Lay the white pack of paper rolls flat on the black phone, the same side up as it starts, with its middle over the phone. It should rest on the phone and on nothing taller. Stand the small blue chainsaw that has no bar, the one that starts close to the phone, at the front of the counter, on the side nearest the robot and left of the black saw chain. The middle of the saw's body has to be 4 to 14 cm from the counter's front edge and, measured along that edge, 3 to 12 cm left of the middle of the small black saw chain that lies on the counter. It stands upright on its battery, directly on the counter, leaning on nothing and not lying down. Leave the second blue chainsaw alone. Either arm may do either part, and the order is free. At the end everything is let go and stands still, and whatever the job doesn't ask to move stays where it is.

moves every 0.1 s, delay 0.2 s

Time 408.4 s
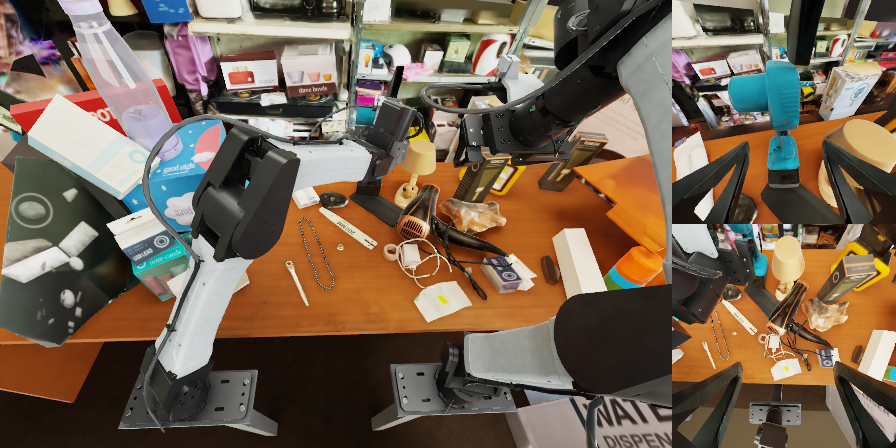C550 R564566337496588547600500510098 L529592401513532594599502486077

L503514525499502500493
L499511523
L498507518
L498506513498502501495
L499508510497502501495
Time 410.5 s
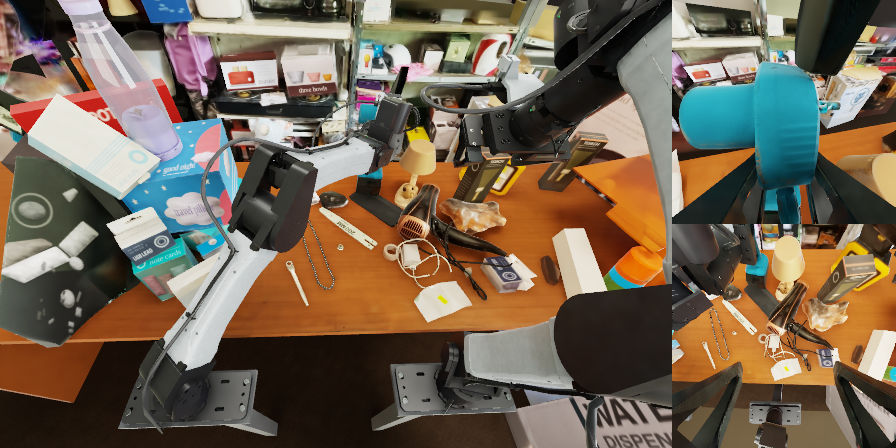C550 R564566337496588547600500510098 L532595416514529595599501485036

L500507498
L500507498
L500507498
L500507498
L500507498
L500506498
L500505498
L500505498
L500505498
L500505498
L500505498
L500505498
L500505498
L500505498
L500505499
L499505499
L499497499
L498489499
L498480499
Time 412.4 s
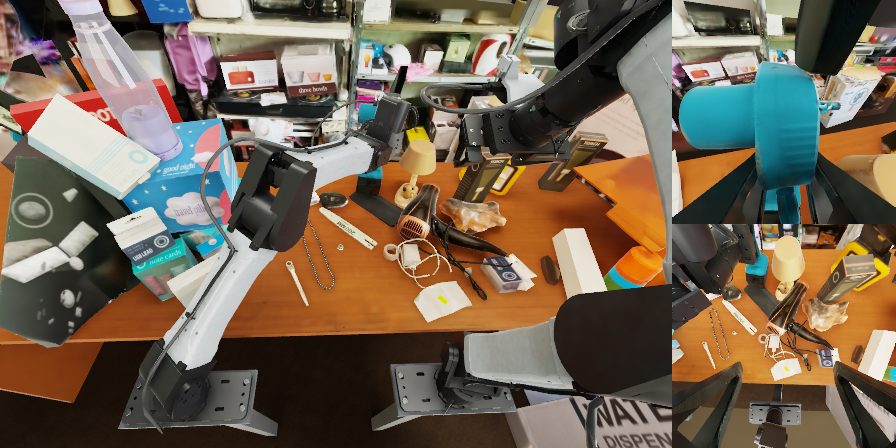C550 R564566337496588547600500509098 L532595416515530594599500485036

L497471499500500502490
L496464500
L495457501504498501490
L496458503507498500490
L496460505509498499490
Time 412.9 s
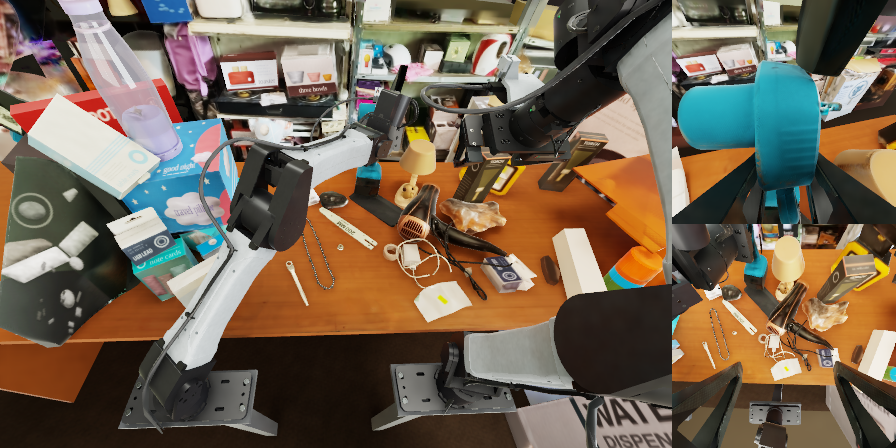C550 R564566337496588547600500509098 L532595415516537591598501483036

L497460507511497498490
L497460507511497498490
L498461507511497498490
L497461508511497497490
L497461508512497497490
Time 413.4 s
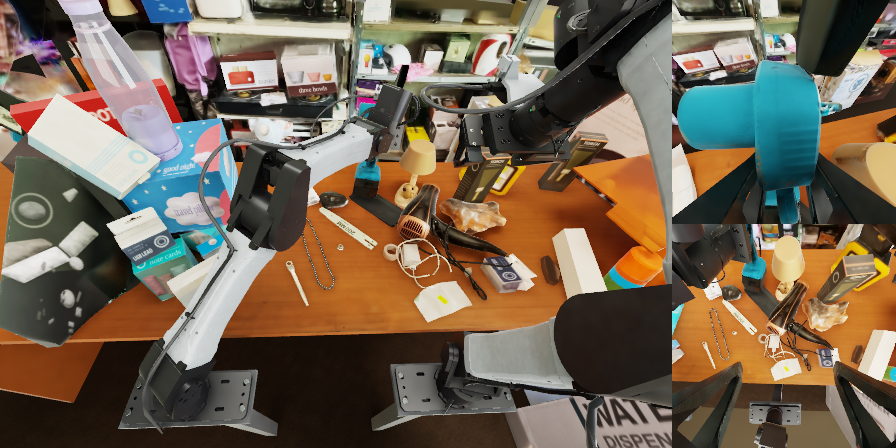C550 R564566337496588547600500509098 L531594414516541590598502481036

L498462508512497496490
L499463508512497495490
L499463508512496494490
L499464509512496493490
L499464509512497493490
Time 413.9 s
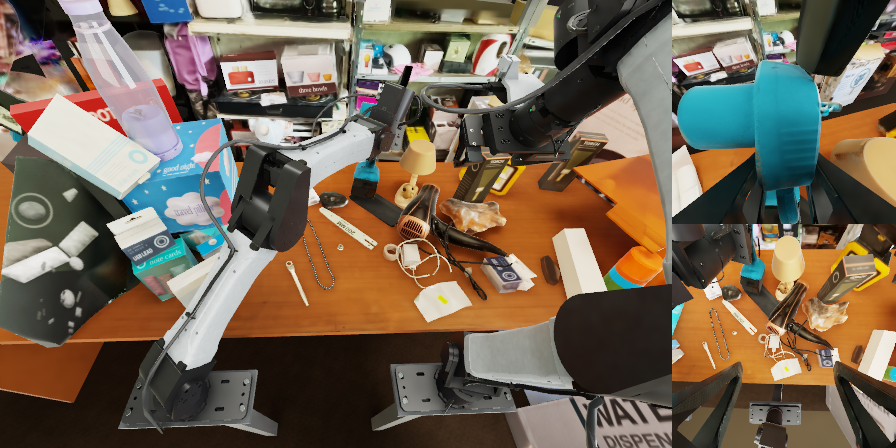C550 R564566337496588547600500509098 L532594413515542589598506480036

L499465509511497492490
L500465508511498491490
L502465508511499491490
L503466507511500490490
L505466507510500490490
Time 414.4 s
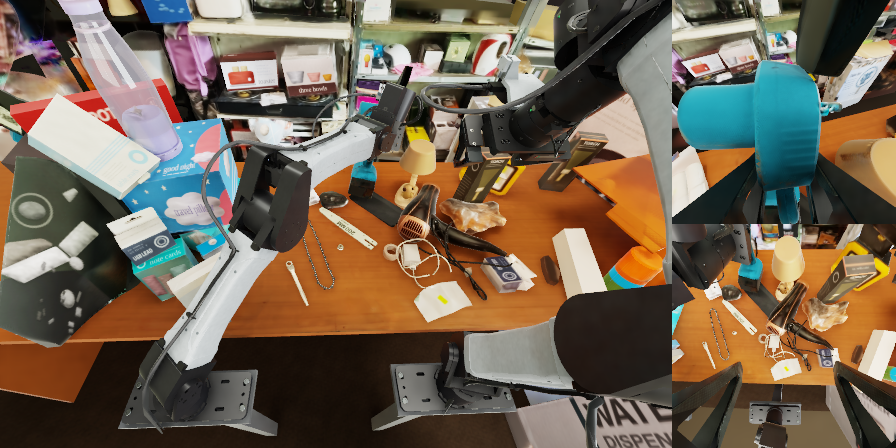C550 R564566337496588547600500509098 L530594413512542590598509483036

L506467506510500491490
L507467505510501491490
L508469504510501491490
L507472504509501492490
L506476502507501493490
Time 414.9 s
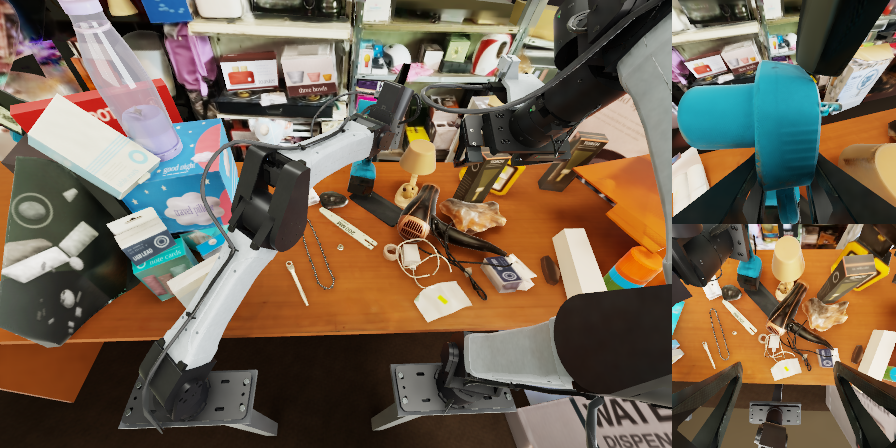C550 R564566337496588547600500509098 L530592414512539591598507484036

L505480501505501495490
L504485500504501496490
L503487499503501497490
L502487499503501497490
L502488499502501497490
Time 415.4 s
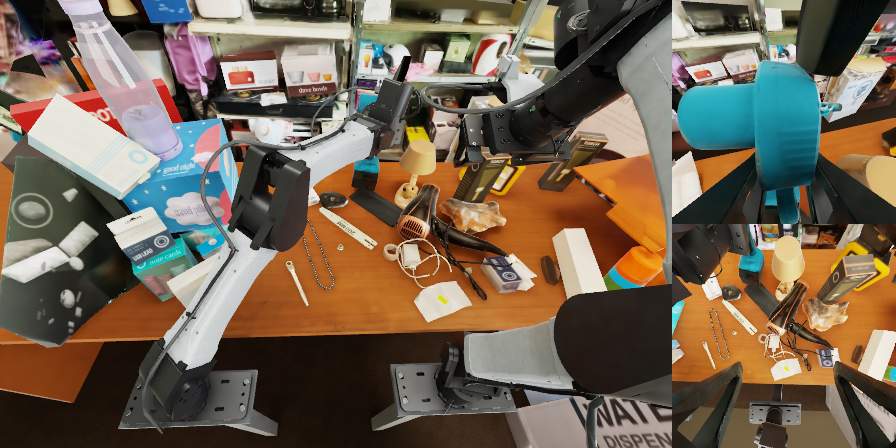C550 R564566337496588547600500509098 L531589416513535593599504484036

L501489500502500498490
L501490499
L501490500
L500490500
L500490500
L500490500
L500490500
L500490500
L500491500
L500493500
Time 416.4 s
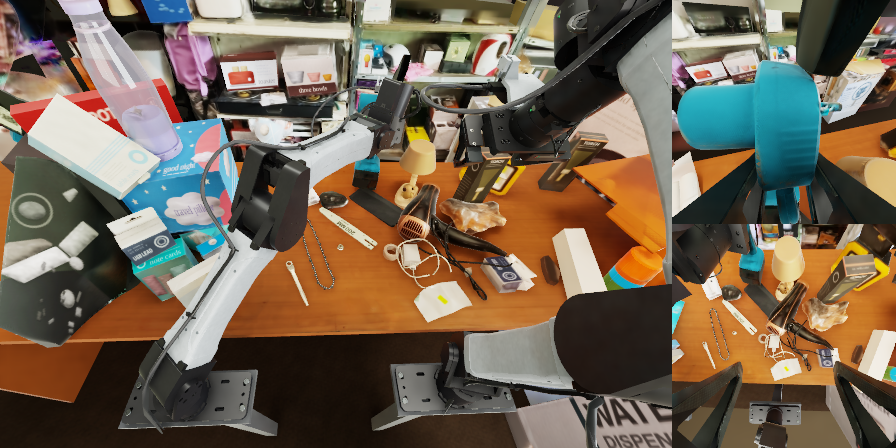C550 R564566337496588547600500509098 L531589416514534593599504484036

L500496500
hold
L501503501
L501504501
L501504501
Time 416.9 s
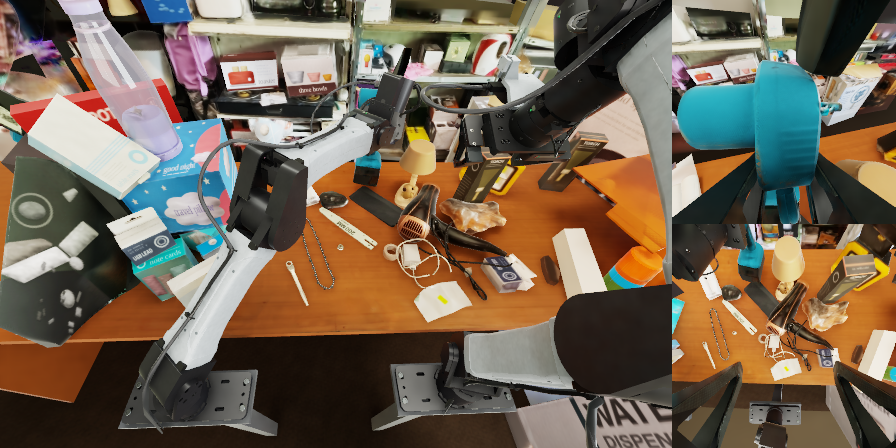C550 R564566337496588547600500509098 L531586415514532594599503484036

L501505501
L501505501
L501505501
L494500491
L486495481
L479491470500502501490
L476483464501503500490
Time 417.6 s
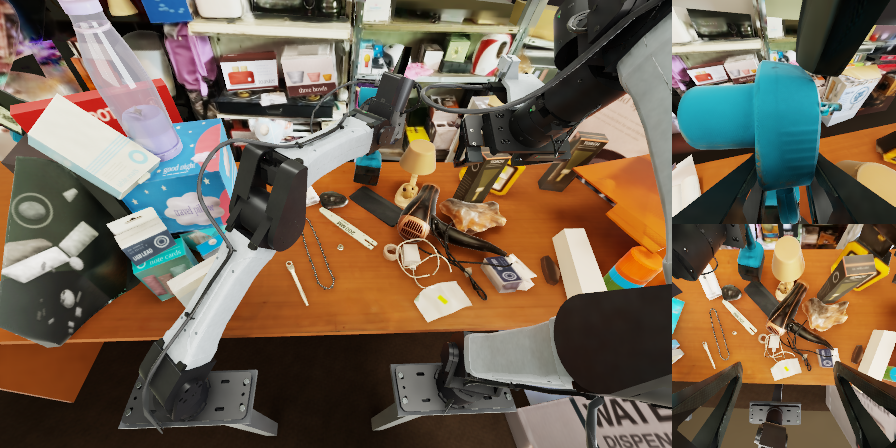C550 R564566337496588547600500509098 L530585415514532594599502484036

L479477468503504498490
L483480467505508497490
L484489466504512498490
L484502462502515500490
L488511474500512502490
